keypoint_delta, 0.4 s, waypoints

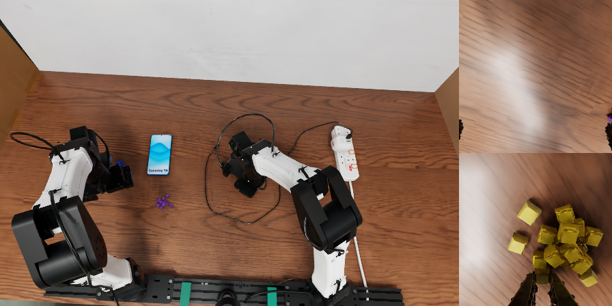R 84 867 315, 0 100 0, 61 1 79, 7. L -326 798 278, 1 100 -1, 94 0 34, 94. Camera 884, 2 89 46, 100 -2 0

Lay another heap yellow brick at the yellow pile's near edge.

R501504499506500502499500493 L500500500504500501496500499
